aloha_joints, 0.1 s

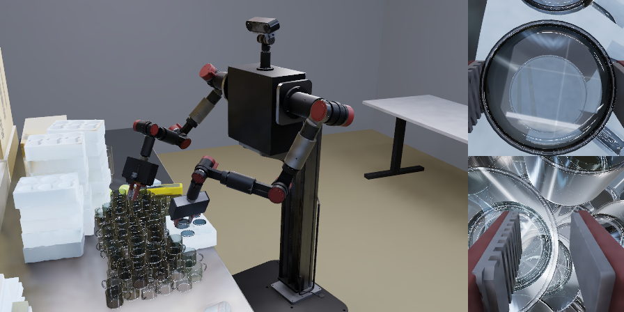R joints 131 -77 -112 -85 27 89 1, 544 -224 147, 46 18 -87, 38 -93 0, 22. L joints -106 -107 139 -79 -22 77 43, 409 -40 78, -3 -53 -85, -100 7 -1, 54. Torso joints 650. Base. Camera 1168 1457 964, -52 -78 -34, -83 56 0
[-1.849, -1.867, 2.423, -1.370, -0.392, 1.352, 0.754, 0.77, 2.279, -1.342, -1.956, -1.491, 0.464, 1.546, 0.016, 0.32, 0.650, 0.000, 0.000, 0.000]

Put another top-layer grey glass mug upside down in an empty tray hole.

[-1.849, -1.867, 2.423, -1.370, -0.392, 1.352, 0.754, 0.68, 2.278, -1.342, -1.956, -1.491, 0.462, 1.546, 0.016, 0.27, 0.650, 0.000, 0.000, 0.000]
